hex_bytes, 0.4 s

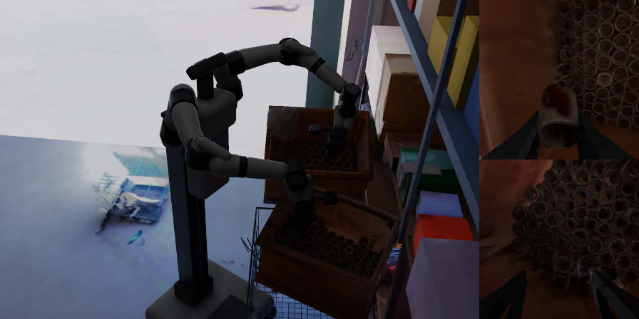R 223 1069 1230, 23 90 37, 9 36 -93, 57. L 349 1033 1546, -19 98 9, 15 -6 99, 29. Base. Camera 2114, 0 56 83, 100 0 0

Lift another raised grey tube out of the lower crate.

72B8209306CB6698AD5BB7538C09B861270679BCE2800800800
